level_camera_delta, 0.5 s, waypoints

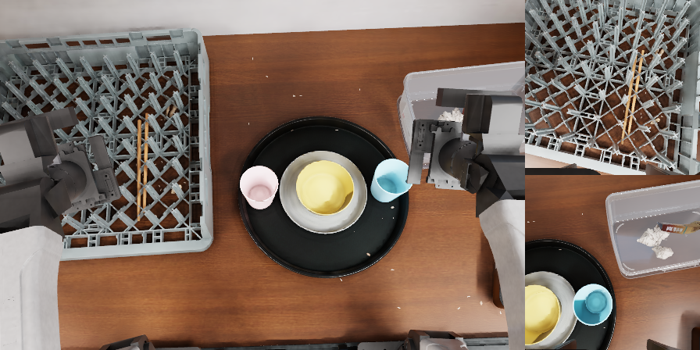R 280 690 268, 6 83 55, 100 -1 -8, 74. L -297 685 234, -14 84 53, 96 -1 27, 73. Camera 902, -2 93 36, 100 2 0

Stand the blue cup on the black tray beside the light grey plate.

R495496489498497502500 L500500500500500500501
